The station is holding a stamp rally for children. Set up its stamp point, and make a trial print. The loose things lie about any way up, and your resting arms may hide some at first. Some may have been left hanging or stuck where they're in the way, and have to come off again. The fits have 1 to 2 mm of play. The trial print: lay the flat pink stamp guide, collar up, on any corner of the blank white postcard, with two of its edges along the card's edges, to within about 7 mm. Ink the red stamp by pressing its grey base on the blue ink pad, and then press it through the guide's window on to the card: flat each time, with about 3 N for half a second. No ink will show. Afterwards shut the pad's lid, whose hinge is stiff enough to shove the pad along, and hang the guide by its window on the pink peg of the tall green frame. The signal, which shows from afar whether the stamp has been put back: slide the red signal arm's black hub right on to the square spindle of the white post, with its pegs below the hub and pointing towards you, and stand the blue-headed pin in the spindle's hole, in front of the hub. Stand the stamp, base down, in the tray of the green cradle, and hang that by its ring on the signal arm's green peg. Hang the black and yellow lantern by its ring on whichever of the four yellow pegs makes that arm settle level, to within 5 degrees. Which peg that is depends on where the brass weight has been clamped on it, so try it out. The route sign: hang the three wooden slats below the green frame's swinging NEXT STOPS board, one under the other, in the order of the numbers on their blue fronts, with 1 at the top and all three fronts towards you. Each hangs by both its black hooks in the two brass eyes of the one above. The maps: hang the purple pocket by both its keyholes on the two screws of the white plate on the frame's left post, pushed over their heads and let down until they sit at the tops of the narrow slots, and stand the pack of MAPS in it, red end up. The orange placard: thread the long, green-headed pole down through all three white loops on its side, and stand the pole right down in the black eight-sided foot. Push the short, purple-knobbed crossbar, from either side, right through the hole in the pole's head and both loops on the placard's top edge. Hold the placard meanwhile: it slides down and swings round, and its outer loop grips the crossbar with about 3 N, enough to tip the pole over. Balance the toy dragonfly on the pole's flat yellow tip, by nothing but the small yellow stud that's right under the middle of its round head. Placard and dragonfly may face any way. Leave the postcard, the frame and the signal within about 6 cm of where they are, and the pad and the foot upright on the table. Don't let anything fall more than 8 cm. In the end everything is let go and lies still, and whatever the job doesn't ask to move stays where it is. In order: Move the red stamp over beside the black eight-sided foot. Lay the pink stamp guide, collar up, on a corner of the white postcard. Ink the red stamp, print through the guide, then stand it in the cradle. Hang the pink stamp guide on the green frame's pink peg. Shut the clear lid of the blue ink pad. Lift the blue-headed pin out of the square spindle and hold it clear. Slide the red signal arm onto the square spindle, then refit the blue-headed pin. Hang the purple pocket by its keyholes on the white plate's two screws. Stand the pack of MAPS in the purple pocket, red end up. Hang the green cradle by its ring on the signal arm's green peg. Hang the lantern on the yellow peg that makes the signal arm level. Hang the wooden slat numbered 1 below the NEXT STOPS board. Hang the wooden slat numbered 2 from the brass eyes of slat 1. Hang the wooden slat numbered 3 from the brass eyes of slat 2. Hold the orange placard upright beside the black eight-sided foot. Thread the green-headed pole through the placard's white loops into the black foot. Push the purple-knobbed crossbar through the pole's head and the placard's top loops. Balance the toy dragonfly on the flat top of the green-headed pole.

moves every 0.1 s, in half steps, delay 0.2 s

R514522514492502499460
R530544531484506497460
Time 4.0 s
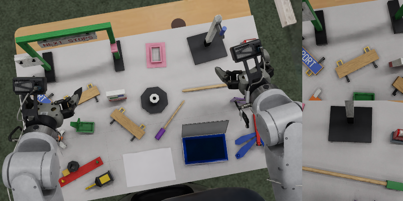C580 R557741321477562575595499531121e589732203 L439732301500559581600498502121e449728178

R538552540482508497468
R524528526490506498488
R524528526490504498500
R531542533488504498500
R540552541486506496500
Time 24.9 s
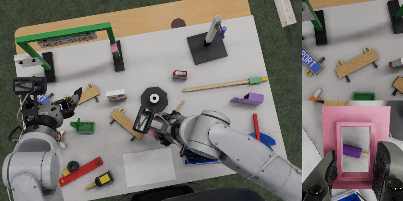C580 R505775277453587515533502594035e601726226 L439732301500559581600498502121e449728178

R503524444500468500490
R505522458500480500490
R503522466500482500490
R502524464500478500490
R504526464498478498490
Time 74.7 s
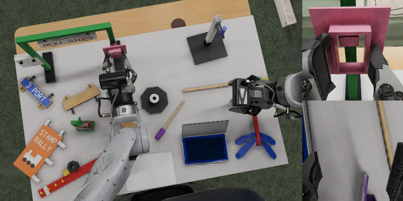C580 R554761297430571503505501600065e638684234 L474755330482501598598502518032e449727203

L498504512
L501510504
L500510502
L500510502
L500510502
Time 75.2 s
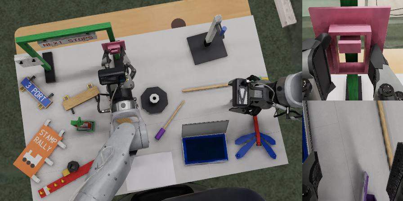C580 R554761297430571503505501600065e638684234 L473756333482501598598502518032e451727205

L500508500
L500502500498500500521
L500500502498500500521
L498500502500500500516
hold
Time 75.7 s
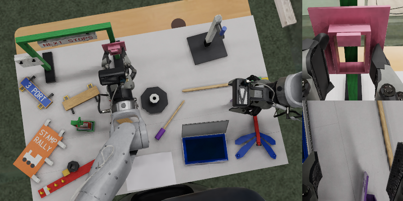C580 R554761297430571503505501600065e638684234 L474758333482502598598502518043e452726205

hold
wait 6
L502500490
L503500482
L503504470
L502506464
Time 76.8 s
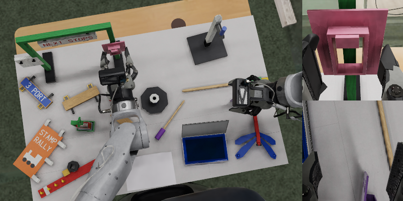C580 R554761297430571503505501600065e638684234 L474758332482501598598501518052e452727205

L502504472
L501504478500498502515
L499502480500498502515
L501502480500500500509
L499502482
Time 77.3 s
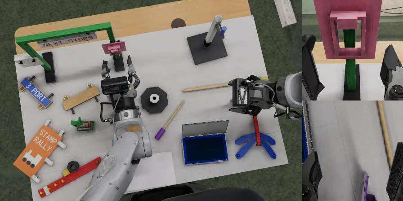C580 R554761297430571503505501600065e638684234 L475758326481501598598502519061e451728200

L497502483e506504477
L499502484e508504477
L501504484
L508500487
L505498493
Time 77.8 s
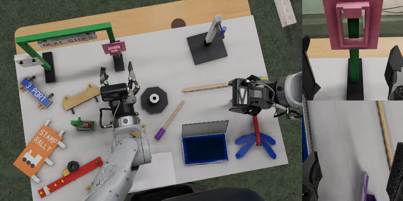C580 R554761297430571503505501600065e638684234 L475758322481501598598503519066e451728195

L503498496
hold
hold
hold
R489502492492494489511
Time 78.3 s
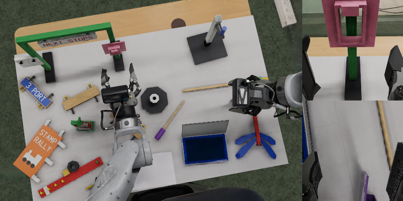C580 R554761297430571503505501600065e638684234 L476758321481501598598502519066e451729194

R480504485484490475511
R460498482484486475506
R453498476484484475500
R451500474484484475500
R451498478485486477500
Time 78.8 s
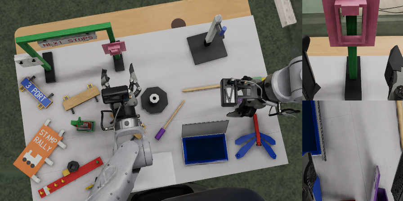C580 R552763293443582490500512599076e634686240 L476758321481501598598502519066e451729194

R465498488492490487500
R473500490492492487500
R478502486488492484500
R472500487490492486500
R479500493494494489500
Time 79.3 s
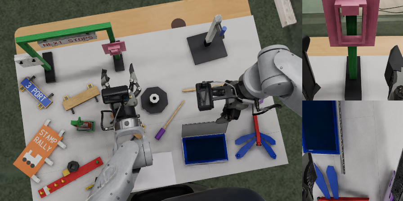C580 R544763288460588475495525597076e626689250 L476758321481501598598502519066e451729194

R483500491495494491500e477486531
R485500492494494489500e475480532
R488500496494492487500
R486500496494492489500
R485500494494494489500
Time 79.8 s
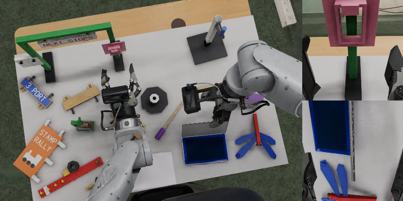C580 R540763285471590467493532594076e619688258 L476758321481501598598502519066e451729194

R490500496497496493500e482480522
R494500499e494480513
hold
hold
hold
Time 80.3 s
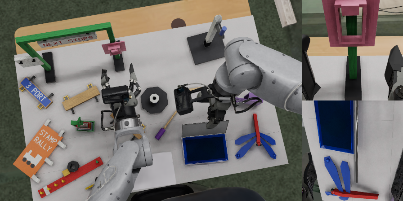C580 R538764284478590463491536593076e614686262 L476758321481501598598502519066e451729194

hold
R505514495500500500460
R510528487500498500460
R516536478500498500471
R516536478500500500491e509496495
R510522485e504490501
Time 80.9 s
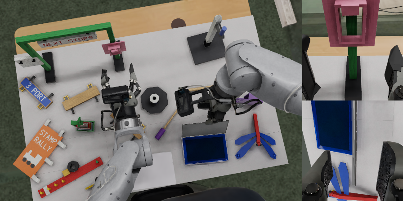C580 R539767283478591464491535593040e614686262 L476758321481501598598502519066e451729194

R507518493
R497518493
R496522487
R496520489
R497516493
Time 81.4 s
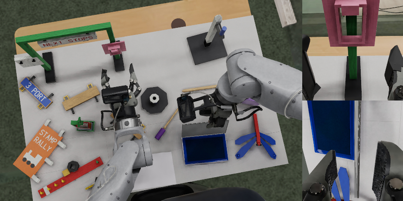C580 R541772281478591464491535593035e615686261 L476758321481501598598502519066e451729194

R497514493
R495512491
R495514491e493498505
R497512493e493498507
R500506498500498498465
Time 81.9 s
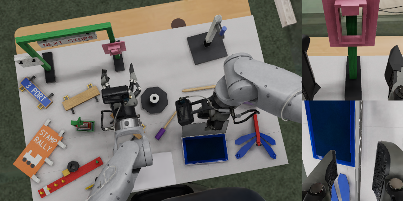C580 R540776279478591464491535593035e615688261 L476758321481501598598502519066e451729194

R498500500500498498465
R498500500500500500479
hold
hold
hold
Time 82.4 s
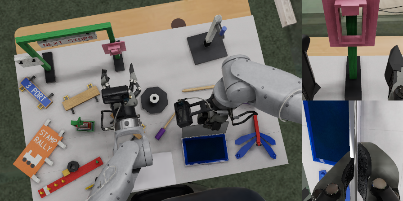C580 R539777278478590463490535593002e614688261 L476758321481501598598502519066e451729194

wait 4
R501498492514500500499
R503494484528500502499
R504494474532498505499
R506494473530498505499
R505496470530498503499
R505498470530498503499
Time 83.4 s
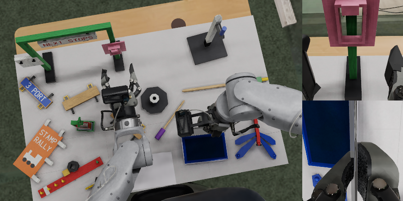C580 R540777276476595482490516598002e621687256 L476758321481501598598502519066e451729194

R503500468530498505499
R503500468530498505499
R503502466530498505499
R503504466530498503499
R504506464528500502499
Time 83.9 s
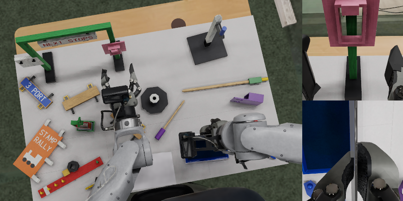C580 R540776272473596512490485598002e629686248 L476758321481501598598502519066e451729194

R502506464528500504499
R503510466528498504499e509522467
R503512466528498502499e505526470
R506516464528500502499
R502516464528498502499
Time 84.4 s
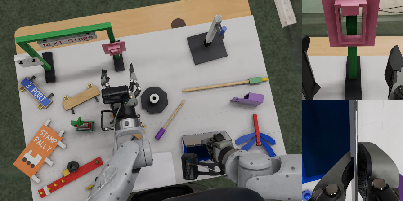C580 R541777268470586540491455589002e632689241 L476758321481501598598502519066e451729194

R500514472514498500519
R499510482500498500519
R496502497500500500514
hold
hold
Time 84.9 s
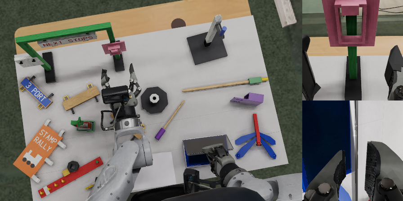C580 R542779263468579553491442581019e632694238 L476758321481501598598502519066e451729194

hold
hold
R503492494
R506484491
R508480487
R510480485
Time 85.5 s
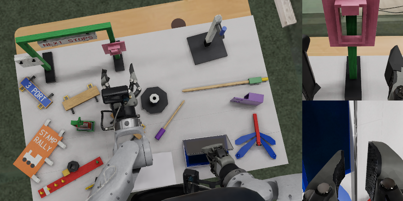C580 R541778263468579553491442581020e632694238 L476758321481501598598502519066e451729194

R506482501498500500480
R501484516498500500480
R498478528502500500492
R498478528
R494502525
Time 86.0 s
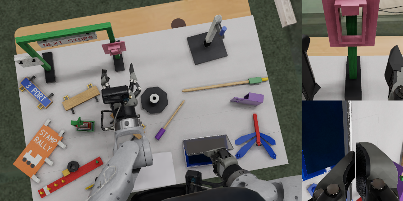C580 R543773262469579552491443581000e634691237 L476758321481501598598502519066e451729194

R490526525
R489534517
R488530510
R494528487490500500500
R499528467480500499500
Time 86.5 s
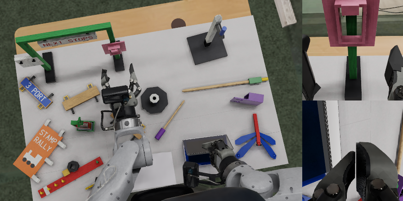C580 R541777268469579553491442581000e632692239 L476758321481501598598502519066e451729194

R501524466478500499500
R502520474480500499500e501504494
R501520480480500497500
R505520483478502497500
R502520486480500499500
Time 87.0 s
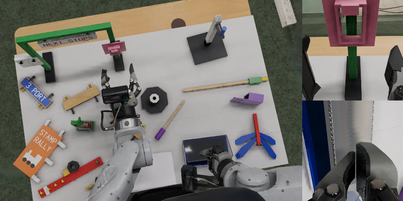C580 R541783261469586540490455589000e631694239 L476758321481501598598502519066e451729194

R499520492480500499500
R501522492482500497500
R498516498486500498500
R498514498488500500500
R498508502494500501500
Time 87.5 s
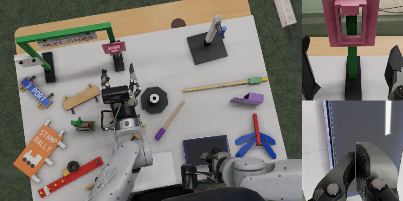C580 R542789256472594522489475596000e630694241 L476758321481501598598502519066e451729194

R500508502496500499500
R498512500494500499500
R498510500
R498508502
R498508500
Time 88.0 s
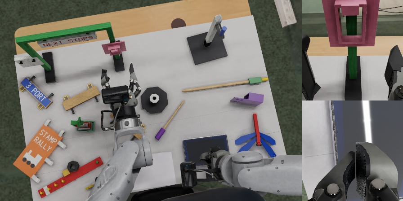C580 R542792255473595515489481598000e629695242 L476758321481501598598502519066e451729194

R500508500
R504508499
R505506497
R507506497
R507506497
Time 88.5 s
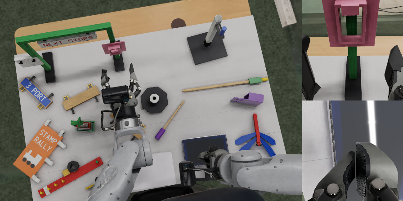C580 R541792256472595516489481598000e629695242 L476758321481501598598502519066e451729194

R507506497
R507506497
R507506497
R507506497
R507506497
R507506497
R507506497
R507506497
R502494498
R500480500500500500500
R500462502500500502540
R501452504500500500540
R501444504502500500540
R499438504502500500536
R500462502500500500523
